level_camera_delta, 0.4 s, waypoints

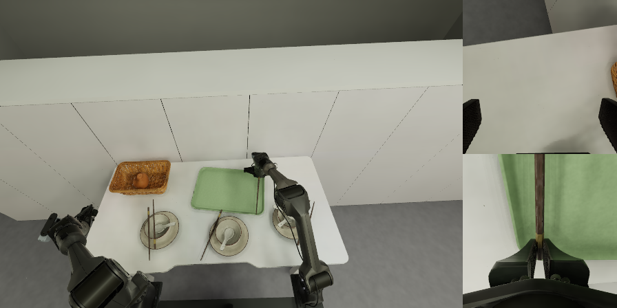R 125 945 642, 5 97 25, -99 2 15, 7. L -588 777 292, -39 87 32, 21 -25 94, 99. Camera 987, -2 76 65, 100 3 0

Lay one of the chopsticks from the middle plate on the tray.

R499506516501498501493 L500500500500500500500
